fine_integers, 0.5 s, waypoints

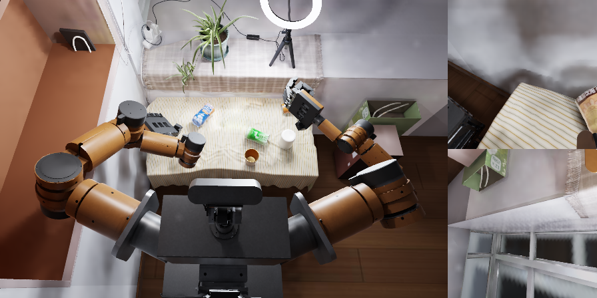R 575 -370 284, 73 -58 -36, -66 -45 -60, 97, tips -94 -63 158, -138 -165 150, -114 -186 148, -37 -90 43, -19 -109 34. L 438 358 103, -27 37 -89, 36 89 27, 118, tips -95 57 161, -154 182 141, -129 204 139, -37 90 42, -19 109 34. Camera -221 3 1391, 42 0 -91, 1 -100 1
57537,-37036,28428,-19941,16365,-17712,9740,-9374,-6300,15772,-13777,-16477,15018,-11396,-18593,14769,-3724,-9019,4252,-1941,-10927,3377,43821,35765,10279,-4508,-27266,-4761,11816,-9541,5701,16147,-15363,18182,14109,-12936,20374,13885,-3698,9048,4196,-1860,10906,3408

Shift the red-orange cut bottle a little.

57524,-37030,28423,-19942,16361,-17714,9741,-9333,-6315,15757,-13840,-16542,14991,-11441,-18642,14749,-3716,-9014,4265,-1924,-10929,3438,43723,35799,4840,-4383,-27163,-4815,11725,-9501,5700,16145,-15409,18229,14087,-12983,20425,13859,-3706,9066,4213,-1872,10902,3358
